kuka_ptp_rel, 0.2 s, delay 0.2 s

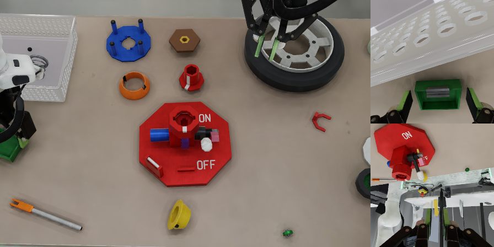R joints 7 26 13 -75 25 64 44, 459 -137 252, -68 24 -70, -33 -94 0, 17. L joints 26 -2 -29 -142 4 126 17, 396 401 13, -25 8 -96, -34 -94 1, 82. Camera -13 -8 861, 47 2 -88, 2 -100 -1

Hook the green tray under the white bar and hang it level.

R: GRIP(17.6)
L: PTP_REL {A1 0.00, A2 0.23, A3 -0.01, A4 0.14, A5 0.20, A6 -0.08, A7 -0.14}
L: GRIP(43.0)
